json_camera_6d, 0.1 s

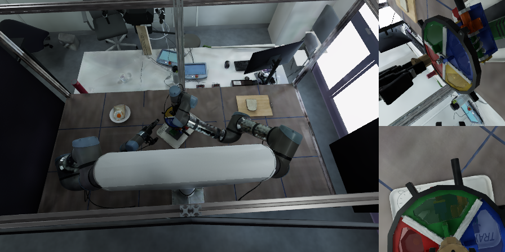R -90 -98 1509, 2 42 91, -76 60 -27, 42. L -245 -35 1432, 42 -56 71, -60 42 68, 22. Camera 1651, 0 -42 -91
{"right": {"position": [-0.090, -0.098, 1.509], "rotation": [0.656, 0.680, -0.328, -0.755, 0.600, -0.266], "gripper": 0.042}, "left": {"position": [-0.245, -0.035, 1.432], "rotation": [0.681, 0.713, 0.164, -0.601, 0.418, 0.681], "gripper": 0.022}}

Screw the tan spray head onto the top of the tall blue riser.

{"right": {"position": [-0.095, -0.104, 1.511], "rotation": [0.655, 0.681, -0.327, -0.756, 0.599, -0.265], "gripper": 0.003}, "left": {"position": [-0.245, -0.036, 1.432], "rotation": [0.682, 0.713, 0.164, -0.601, 0.418, 0.682], "gripper": 0.022}}
